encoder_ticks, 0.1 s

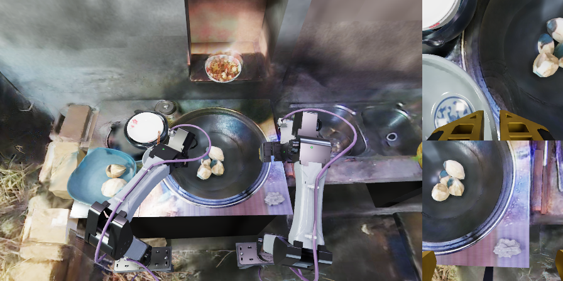R joints -12 77 97 -83 -6 -10, 275 -269 470, 45 1 -89, 0 -100 -2, 93. L joints -30 90 76 -53 -22 -21, 343 105 342, 51 15 -85, -3 -98 -19, 8. Camera -86 -16 1157, 52 -3 -85, -5 -100 1
1914,2925,3147,1099,1978,1934,93,1710,3068,2908,1449,1793,1814,8

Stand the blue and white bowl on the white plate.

1914,2925,3147,1099,1978,1934,93,1833,3167,3044,1505,1879,2028,0
